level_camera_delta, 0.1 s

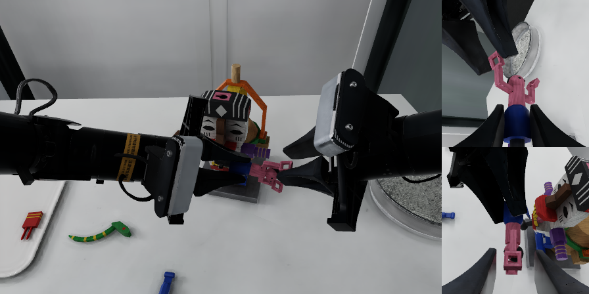R 85 258 273, -70 58 42, 30 -30 91, 29. L 18 280 289, 92 34 21, -22 88 -43, 21. Camera 470, -1 65 76, 100 1 0

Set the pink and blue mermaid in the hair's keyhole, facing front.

R497502501499498501499 L500500500500500500479
